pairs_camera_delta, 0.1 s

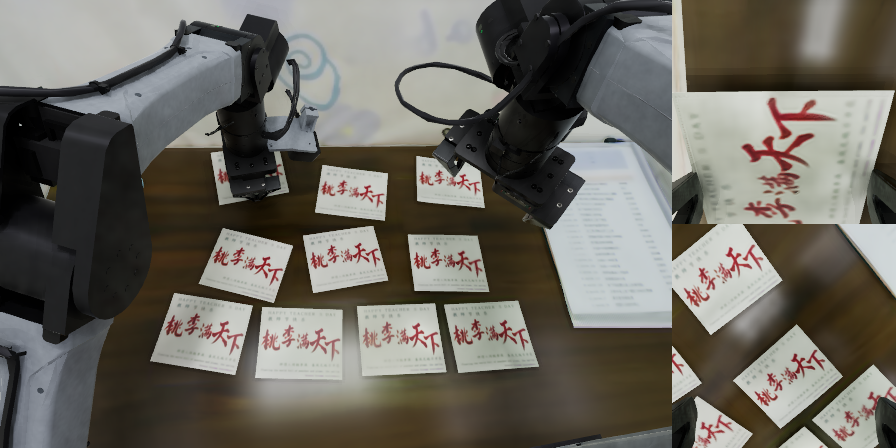R 190 -42 509, 11 33 94, 76 58 -30, 98. L -130 -85 656, -10 34 94, 24 92 -31, 89. Camera 554, 5 -50 -87

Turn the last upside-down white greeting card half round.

R: rotation rx=+0.0 ry=+0.0 rz=-0.1 grip=+1 | L: position x=+5 y=-2 z=-4 rotation rx=+0.7 ry=+0.2 rz=+1.7 grip=+10
